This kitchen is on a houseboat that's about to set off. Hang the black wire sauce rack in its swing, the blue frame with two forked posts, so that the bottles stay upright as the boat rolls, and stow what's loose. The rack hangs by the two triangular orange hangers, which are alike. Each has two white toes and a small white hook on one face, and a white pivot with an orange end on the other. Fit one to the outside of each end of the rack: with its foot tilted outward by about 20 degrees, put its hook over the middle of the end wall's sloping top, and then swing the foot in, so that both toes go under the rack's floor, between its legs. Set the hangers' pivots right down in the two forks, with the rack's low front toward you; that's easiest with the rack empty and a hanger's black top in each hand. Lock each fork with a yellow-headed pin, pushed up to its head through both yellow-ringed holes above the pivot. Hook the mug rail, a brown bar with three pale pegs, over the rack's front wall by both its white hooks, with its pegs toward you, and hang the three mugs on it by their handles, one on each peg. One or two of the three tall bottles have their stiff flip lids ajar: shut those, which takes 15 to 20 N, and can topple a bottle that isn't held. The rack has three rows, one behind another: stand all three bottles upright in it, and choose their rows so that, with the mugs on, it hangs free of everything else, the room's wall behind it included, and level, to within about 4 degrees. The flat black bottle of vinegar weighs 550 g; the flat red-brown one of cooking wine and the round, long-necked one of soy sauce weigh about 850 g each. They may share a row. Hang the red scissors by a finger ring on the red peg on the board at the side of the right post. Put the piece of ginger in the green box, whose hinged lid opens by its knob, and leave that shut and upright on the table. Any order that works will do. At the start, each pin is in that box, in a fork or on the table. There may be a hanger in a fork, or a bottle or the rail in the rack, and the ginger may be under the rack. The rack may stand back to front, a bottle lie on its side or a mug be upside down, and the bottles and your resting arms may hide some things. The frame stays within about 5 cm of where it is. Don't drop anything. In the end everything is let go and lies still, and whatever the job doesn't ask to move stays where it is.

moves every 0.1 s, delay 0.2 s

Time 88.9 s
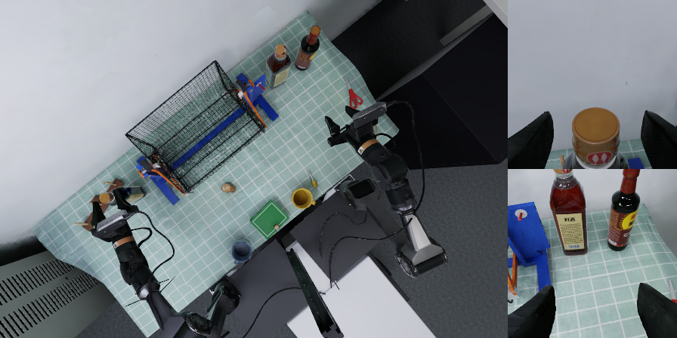C588 R556707299464561571587494549059 L391716237453521586588502548060

L499506501499500499460
L499506500499500499460
L499506500499500499460
L499506500499500499467
L499506500499500499468
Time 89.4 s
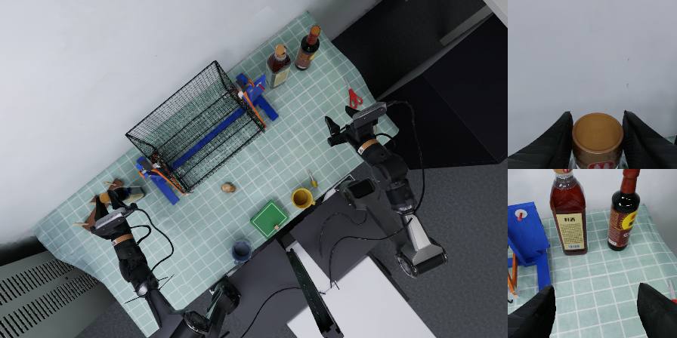C588 R556707299464561571587494549059 L390716238453521586588502548032

L499505500499500499468
L499505500
L500505500
L500505500
L500504500
L500503500
L500502500
L502490501499501499490
L503478503499502499490
L503463501
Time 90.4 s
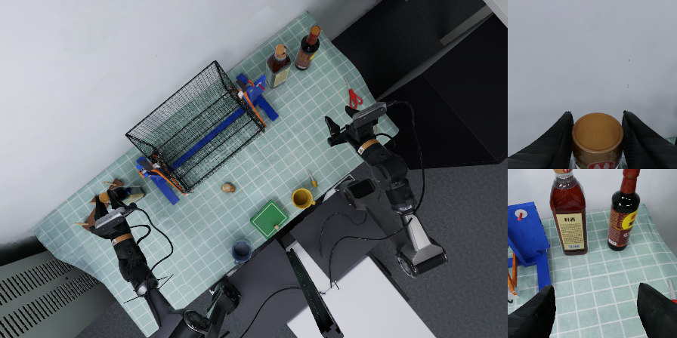C588 R556707299464561571587494549059 L389716239453522586588502548032

L503448499
L503442497503499502490
L504435497506499505490
L504437498508500507490
L505445500509501507490
